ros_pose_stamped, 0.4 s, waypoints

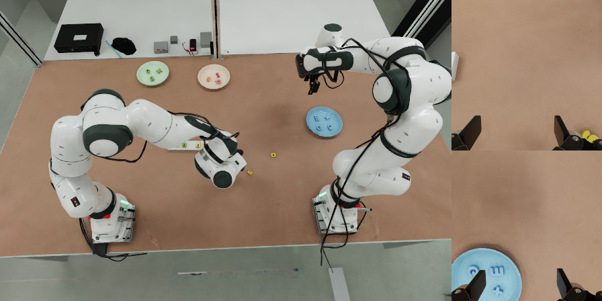R 548 -461 183, -1 1 -100, 100 3 -1, 89. L 193 -38 59, 56 -12 -82, -17 -98 2, 89. Camera -311 2 1197, 45 -2 -89, -4 -100 0
right_pose: {position: {x: 0.5483, y: -0.4608, z: 0.1826}, orientation: {x: -0.698, y: -0.717, z: 0.001, w: 0.005}}
right_gripper: {position: 0.0888}
left_pose: {position: {x: 0.1925, y: -0.0377, z: 0.0585}, orientation: {x: 0.951, y: -0.080, z: 0.295, w: 0.036}}
left_gripper: {position: 0.0890}

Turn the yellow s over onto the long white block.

right_pose: {position: {x: 0.5480, y: -0.4608, z: 0.1826}, orientation: {x: -0.697, y: -0.717, z: 0.001, w: 0.005}}
left_pose: {position: {x: 0.1672, y: -0.1057, z: 0.0507}, orientation: {x: 0.901, y: -0.258, z: 0.337, w: 0.095}}
